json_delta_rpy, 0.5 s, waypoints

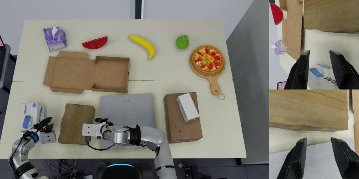R 285 130 81, 40 52 -76, 91 -12 40, 37. L 303 329 89, 69 -38 -61, -65 2 -76, 32. Camera 65 -31 1081, 36 -2 -93, -4 -100 0

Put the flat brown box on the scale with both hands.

{"right": {"rotation": {"roll": 0.0, "pitch": 0.0, "yaw": 0.1}, "grip": 0.45}, "left": {"position": {"x": -0.7, "y": -3.0, "z": -6.5}, "rotation": {"roll": 2.0, "pitch": -0.2, "yaw": -2.3}, "grip": 0.37}}
